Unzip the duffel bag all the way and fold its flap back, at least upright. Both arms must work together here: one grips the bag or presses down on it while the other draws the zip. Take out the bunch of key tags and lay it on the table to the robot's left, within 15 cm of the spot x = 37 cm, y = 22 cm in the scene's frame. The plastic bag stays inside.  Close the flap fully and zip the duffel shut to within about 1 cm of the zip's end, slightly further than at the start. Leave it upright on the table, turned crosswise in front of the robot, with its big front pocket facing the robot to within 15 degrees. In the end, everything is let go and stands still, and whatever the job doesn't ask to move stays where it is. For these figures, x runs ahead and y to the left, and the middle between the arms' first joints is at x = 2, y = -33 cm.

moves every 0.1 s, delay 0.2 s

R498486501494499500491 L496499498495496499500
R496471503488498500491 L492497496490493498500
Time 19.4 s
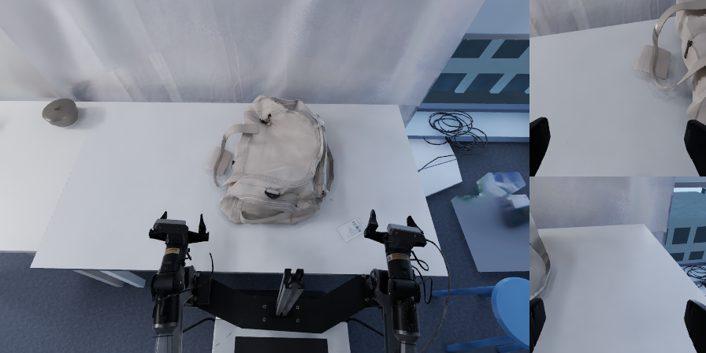C561 R596700332517523596598501482099 L440703336497533594599517497099

R495466503488497500500 L492496495489493498500
R492464508488495499491 L497491496489494496494
R489466512487493499491 L500487497488495494494
R488465514487493499500 L501485498488496494500
R486460522487491500491 L505471505486499491493
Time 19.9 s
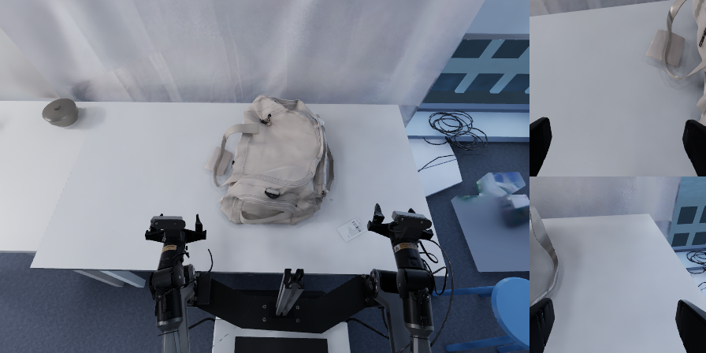C561 R594690333513537592599501486085 L438702334490544589599515504095

R484457529486489500491 L509458512485502489493
R482457539486487500488 L509448522487505488491
R481460545487486500491 L506446529489508488494
R483470544489488500488 L504456533492510491492
R486478541490490499491 L505464534494511493494
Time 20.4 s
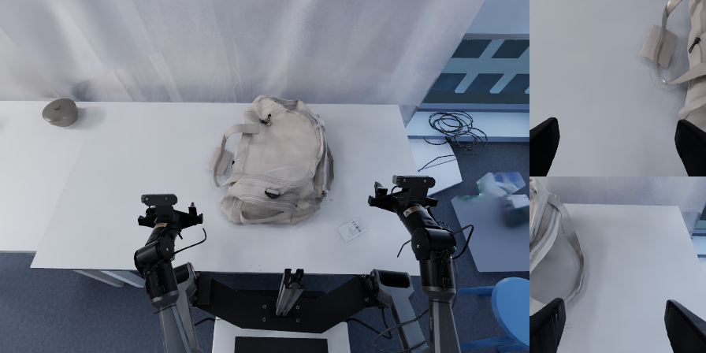C561 R588672344499554584600501500069 L439687338495562578600505502083

R486484536492491499500 L505472532495509494500
R486488537492492499492 L505477535496509496495
R485491539493492499492 L507481538496508496495
R485492539493492499500 L507484539496508497500
R484497539493492498491 L509488540497507498495
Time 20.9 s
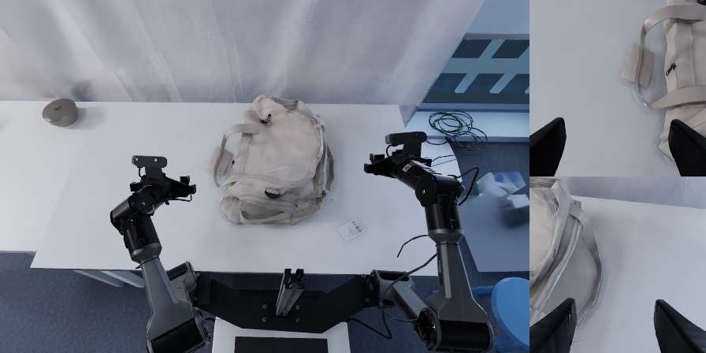C561 R583664361490565575599502512053 L440673352509568573599497489074

R482499539494492498492 L511492541497507499495
R482501539494492498500 L512493542498506499500
R482504538494493498492 L514495543499505500500
R482507537494493497492 L517498543500505500500
R481509536494493497500 L519498541501505500500
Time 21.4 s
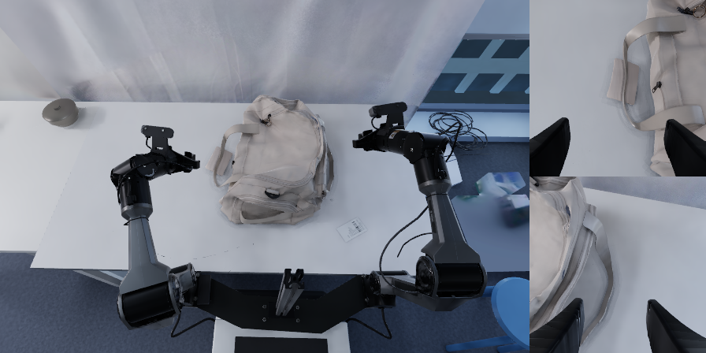C561 R576664379483573566598503522042 L444670368519572566598494479068

R481512535494493497491 L522500540501505500493
R481514534494493496491 L525501540501506500493
R482516533495493496500 L526502538501505500500
R481519531495493495491 L527504536502505500500
R480521530495492495491 L529505534502505500500
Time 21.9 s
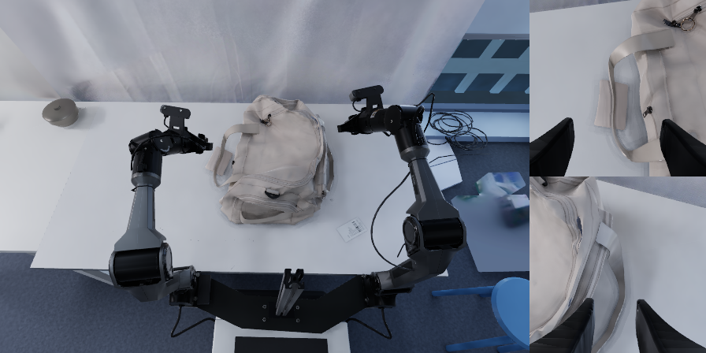C561 R568670394479579557595504530028 L453671383524573564595495470062

R480521528495492495500 L529506532502505500500
R481524526495491496490 L531507531503505500493
R481526524496490496490 L533508531503505500493
R481527523497489496500 L533508530503505500500
R483526519498488498490 L535509528503505500500
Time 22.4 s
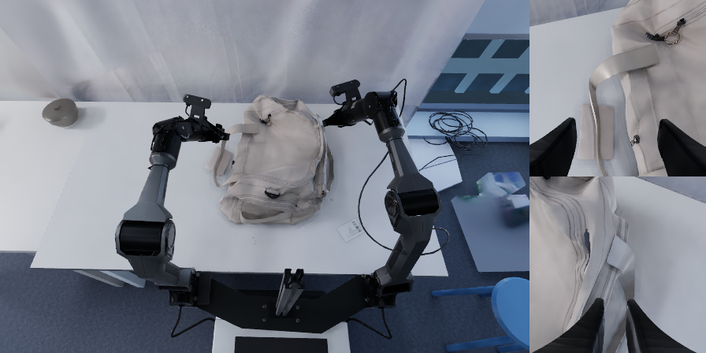C561 R560680406477584548592503539013 L465675395528573562593496462057

R483525515498486499491 L535510527503505500500
R484524513498485500500 L537511526503505500500
R489514508499490500500 L537513526503505499494
R494506503500494500500 L537515525503505499494
R497498501 L535514523504505499500
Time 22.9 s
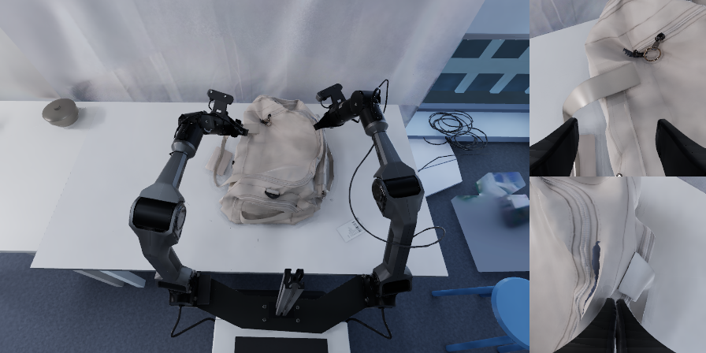C561 R554692413471587540584503554000 L479681405533573561589497455054

R498496501 L534516522504505499495
R498496501 L534517522504505499495
R498497500 L532517520503504499500
R499498500 L524511515502503499500
L518510513502502498500
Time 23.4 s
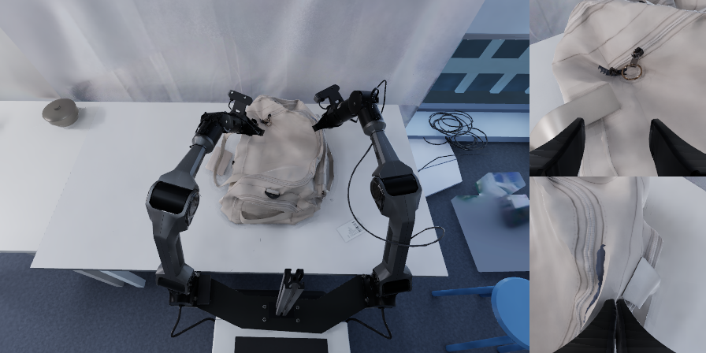C561 R553693414470587539583503556000 L492690413537571560586499449046

L514509513503502498500
L513509513503502498500
L512508512502502499500
L511505510
L510503509
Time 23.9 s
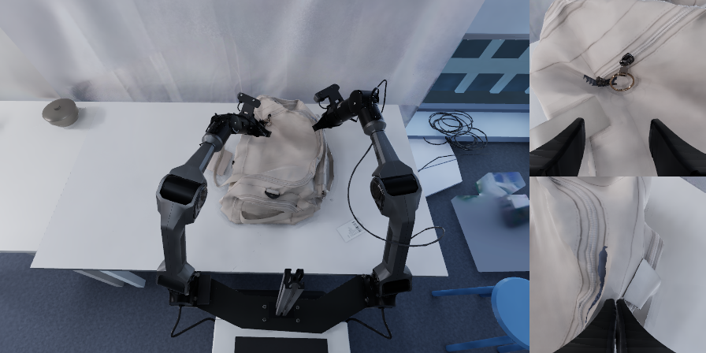C561 R553693414470587539582503557000 L498697417539571559584499446046

L509502508
L509503508503501499500
L509503507503501499500
L509502507
L507500505
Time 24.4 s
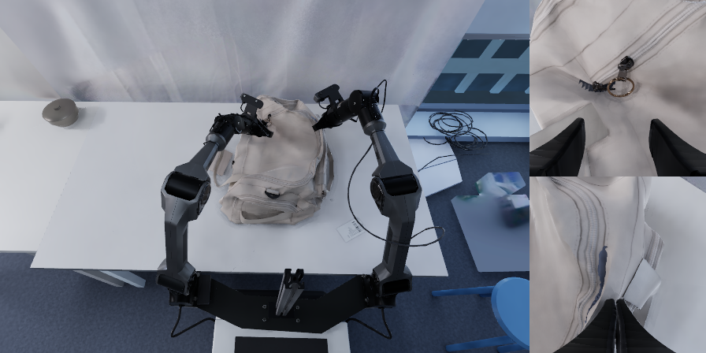C561 R553693414470587539582503557000 L500700420539571559584500445046

L506498504
L506496503
L506496503
L505496503
L505496503
L504497502
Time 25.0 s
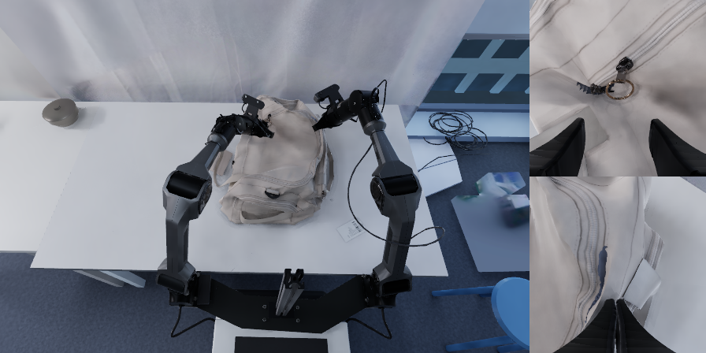C561 R553693414470587539582503557000 L500701421539571559583500445046

L503498501
hold
hold
hold
hold
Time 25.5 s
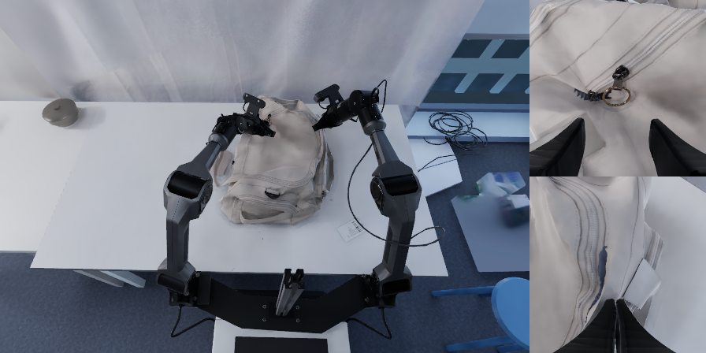C561 R553693414470587539582503557000 L502700421540569560583500445046

R501511501 L502504504
R501520502 L504507507
R501521502 L504507506
R502517502 L505508507
R502514502 L505509508
R502509502 L504507507
R501508500 L503507506
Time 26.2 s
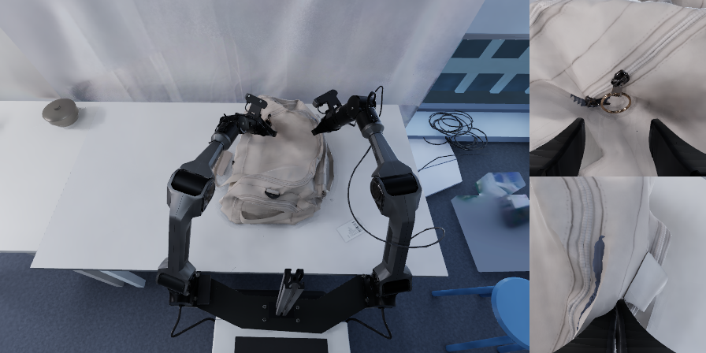C561 R553699414470587538582503557000 L503703424540569560583500444046

R501508500 L503506506
R501510500 L502505506
R501510499 L502505505
R501513499 L500503503
R501516499
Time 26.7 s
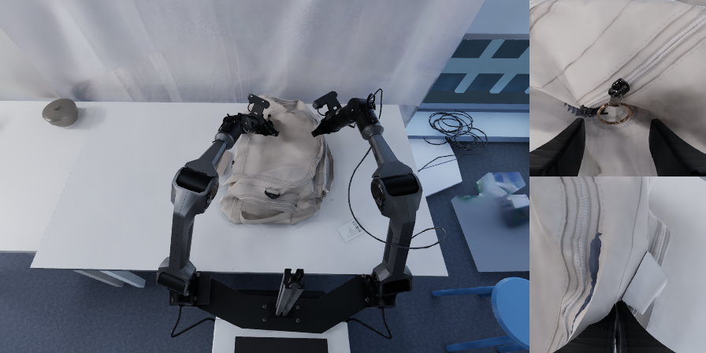C561 R553700414469586540582502558000 L505706426541569560583499444046

R501518499
R501517499
R501517499497501499500
R501517498496501499500
R501516497496501499500
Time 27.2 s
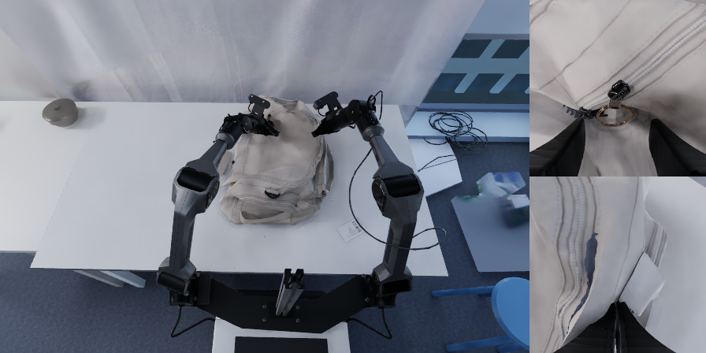C561 R553701415469585542582501557000 L506707427540569560583500444046

R502516498496501499500
R502516498496500499500
R502515498497500499500
R501515498497500499500
R501514498497501500500
R501514498497501500500
R501514498497500499500
R501514497497500499500
R501514497496500499500
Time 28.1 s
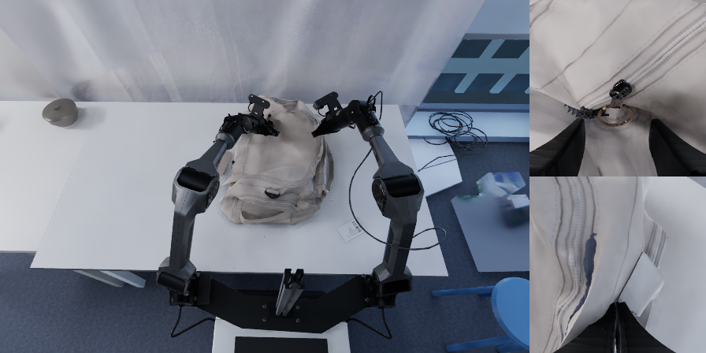C561 R554701415469585542582501557000 L505707427540569560583500444046

R501514498496500499500
R501514497496500500500
R501513497496500499500
R501514497496500499500
R501513497497500500500
R501513497497500499500 L502502503502498501500
R501513497497500499500 L503504506503496502500
R501513497496500500500 L504506507504496503500
R501513497496500499500 L505508506503496503500
R501512497497500499500 L504508506503496503500
R501512497497500500500 L503507506503496503500
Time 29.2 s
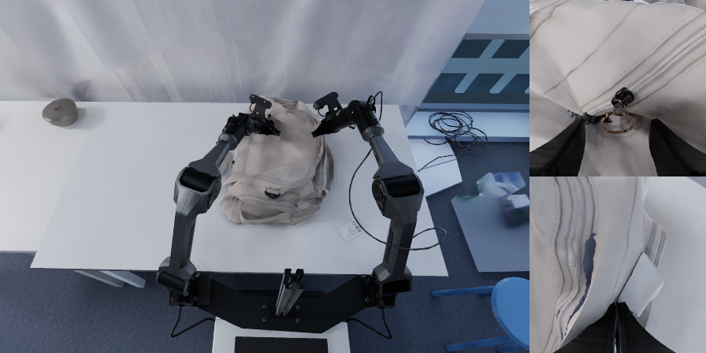C561 R554701415469585543582501557000 L506707429536568564585504448046

R501513497497500499500 L503506505502498502500
R501512497496500499500 L504508505
R501512497496500499500 L504508503500500500460
R501511496496500499500 L504507502500500500460
R501511496496500499500 L502506500499500500470
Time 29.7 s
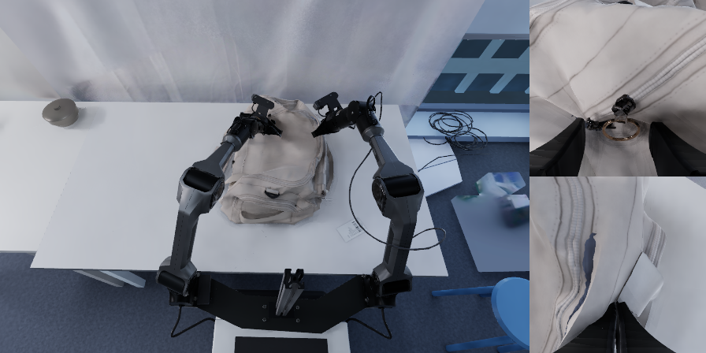C561 R554701415469585543582501557000 L506708431532567567587508451038

R500511496496500499500 L501506499499500500474
R500511496496500499500 L501506499499500500474
R500511496496500500500 L501506499499500500474
R500510496496499500500 L501505499
R500511496496499499500 L501505499
R501511496496500499500 L501505499
R500511496496500499500 L501505499
R501511496496500499500 L501504499
R500511496496499499500 L501504499
R500510496496499499500 L501504499
R500510496496499499500 L501503499
R501509496497500499500 L501503499
R500508497
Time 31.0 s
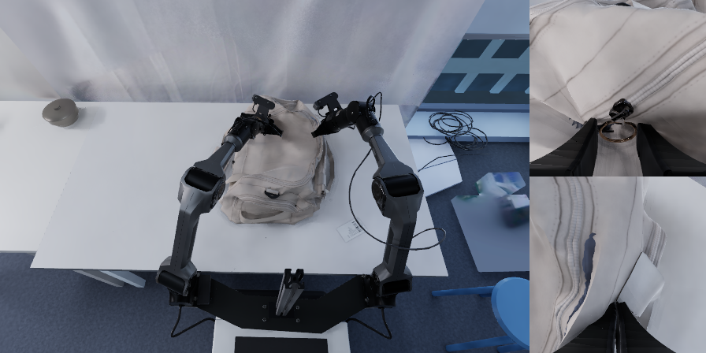C561 R554702416469585543583501556000 L507709431532566568587508451027

R500507497
R500507496
R500506496
R500506497
R500505497
R500505497
R500505497
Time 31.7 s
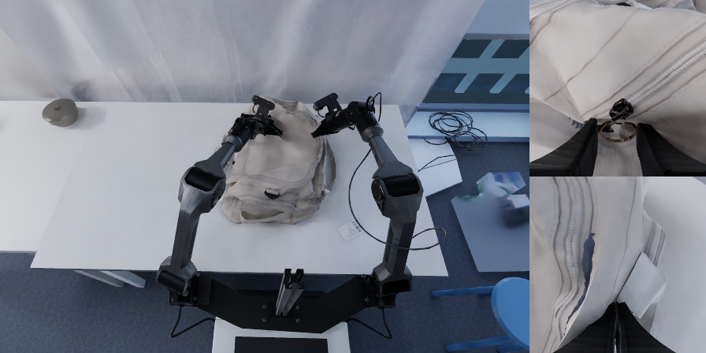C561 R554703416470585542583502556000 L507710431532567567587508451027

R500504497
R500504497
R500504497
R500504497
R500504497
R500504497
R500504497
R500504497
R500506498 L497499494
R500508499 L493498488
R500510499 L493494486
R500511500 L492489487
R500511499 L493484491
R500511499 L495480493
R500511499 L500477495
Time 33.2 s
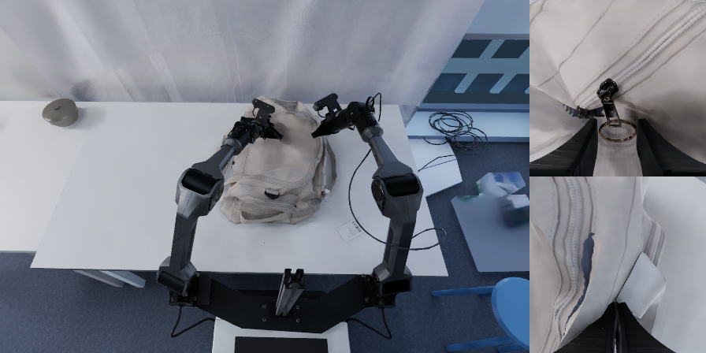C561 R554703416470585542583502556000 L507709427533567567587507451027

R500511498 L503475498
R500511498 L506473500
R500511499 L508471502501500499490
R500511499 L514468503500503497490
R500511499 L521465503499507495490
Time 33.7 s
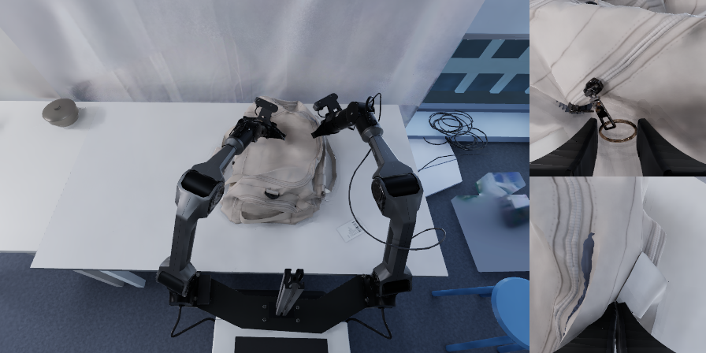C561 R554703416470585542583502556000 L509706424531570565587506451027

R500511499 L526461503501508494490
R500511498 L528460503503507494490
R500511498 L521465503504504495490
R500511498 L520467502505503496490
R500510499 L519470501505502497490
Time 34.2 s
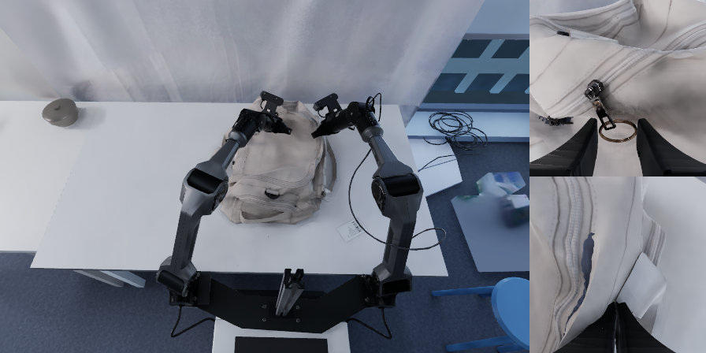C561 R554703416470585542583502556000 L515702424536573557584500447027

R500510499 L518471501505501497490
R500510499 L514475501505501498490
R500511499 L512479501505501498490
R500511499 L512480502506501498490
R500511498 L512480502506501497490
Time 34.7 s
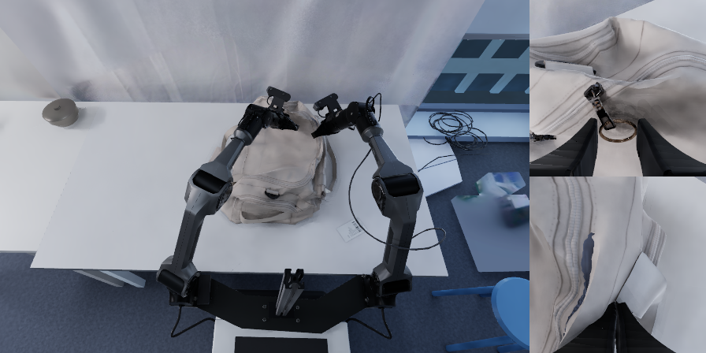C561 R554703416470585542583502556000 L521697423538572557584499446027

R500511498 L513480502506501497490
R500511498 L514480502507501497490
R500510499 L514479502507501497490
R500510499 L511479502507502497490
R500510499 L509479502506502497490
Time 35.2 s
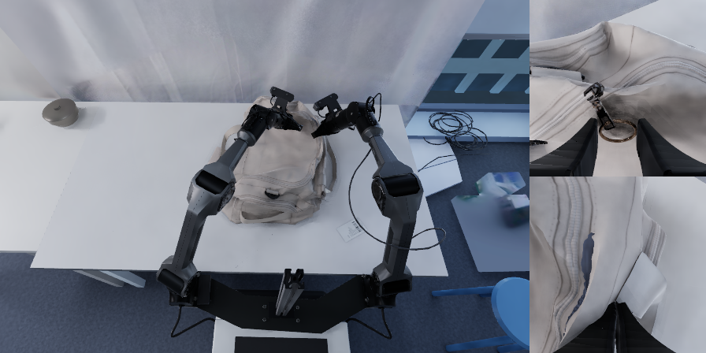C561 R554703416470585542583502556000 L524697423538572558584499446027

R500511498 L507479503506502497490
R500511498 L507479503506502497490
R500511498 L507479503506502497490
R500511499 L507479503506502497490
R500510499 L506480503506501497490
R499510499 L505480503505501497490
R499511498 L504482503505500497490
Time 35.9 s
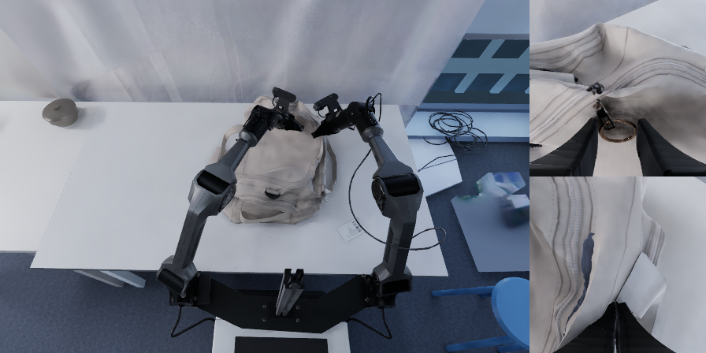C561 R554703416470585543583502556000 L525697423538571559584500445027

R498510498 L503483502505500497490
R497510498 L501484502504500498490
R496510497 L500486502504500498490
R495509497 L500487502503500498490
R495509497 L499488502503500499490
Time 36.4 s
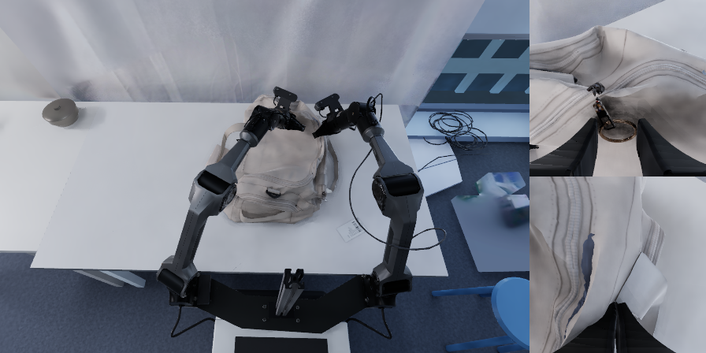C561 R555703416470585543583502555000 L526696423540570559583500445027

R494509497497498500500 L499490501
R494508497498498500500 L499493501
R493507497498498500500 L499498501
R492507496498498500500 L499507500
R492507496498498501500 L499512498496500501490
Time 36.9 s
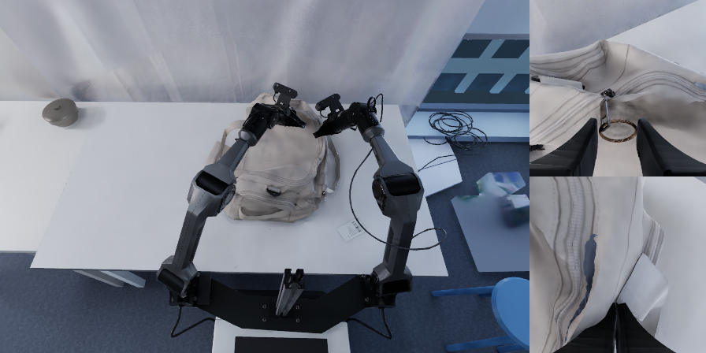C561 R556704416471585543584501555000 L526691424541566563583500445027

R492507496498498501500 L499512497496500501490
R492507496498498500500 L499511497496500501490
R492507496498498500500 L499511498497500501490
R492506496498498501500 L499510498497499501490
R492506496498498501500 L499510498497500501490
R492503496498498500500 L498516500497500501490
R492500496498498500500 L496521503497500501490
R492496496498498501500 L495526506
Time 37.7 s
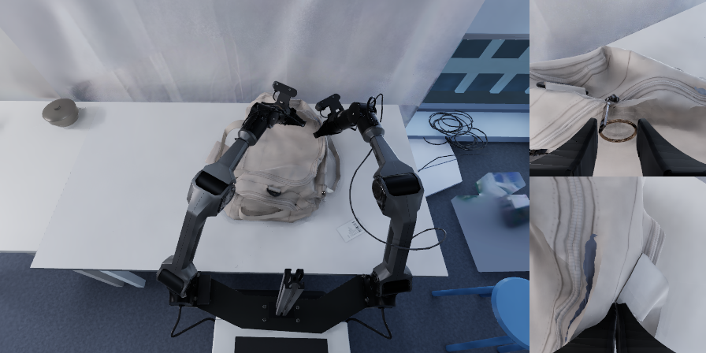C561 R556704416471586543584501555000 L526690424542565563583501444027

R492493496498497500500 L493531508497499502490
R492494496498498500500 L491530508497499502515
R492495496 L490527508497498503515
R493495497 L490525507497498503512
R493495497 L488523505497498503500
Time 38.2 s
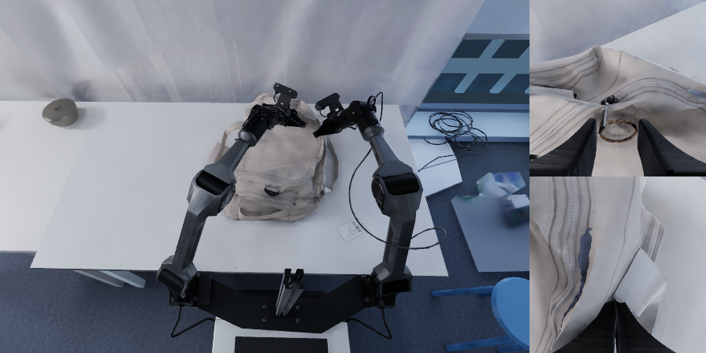C561 R556704416471586541583502555000 L528692425544564563582499443034

R493495497 L488521505497498503500
R494495498 L488521504496498503500
R494495498 L490516503497498503500
R495496498 L486502494498499503500
R495496499 L482487485498499502500
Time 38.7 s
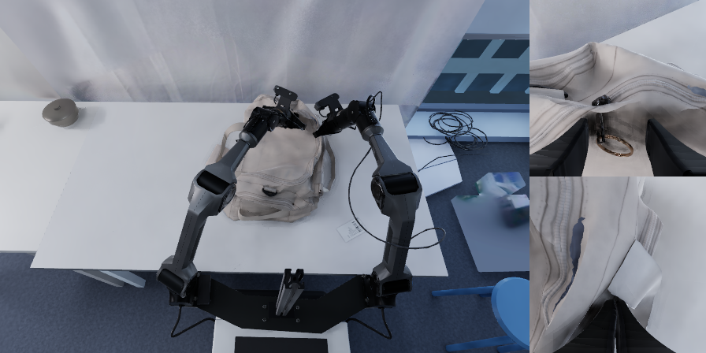C561 R556704416471587540583502555000 L528695425544565562582499443041

R497481498 L479483479496500501496
R499466497 L479478477495501499500
R501469499 L485484483496501499500
R505462504505502502514 L484500481489501498490
R507455509508505502505 L480512477483502498490
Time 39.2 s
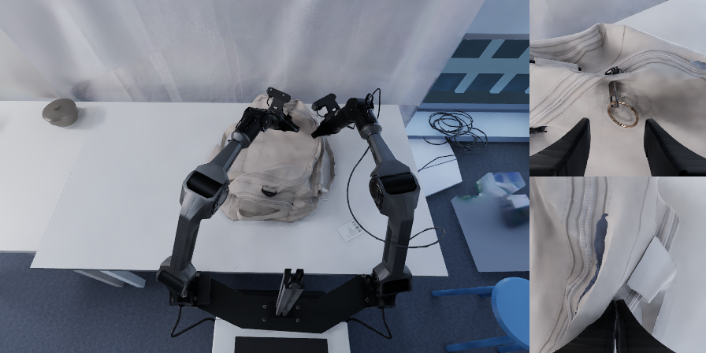C561 R553702412470589534581505558000 L521693420542569559583497444038

R503455510511512504500 L476519472478503497486
R498457511513519505500 L474520470477504497490
R494463512515523506510 L475520470477504496486
R490465514517524507510 L475519469477504496490
R489467514517524508511 L477520470477504496486
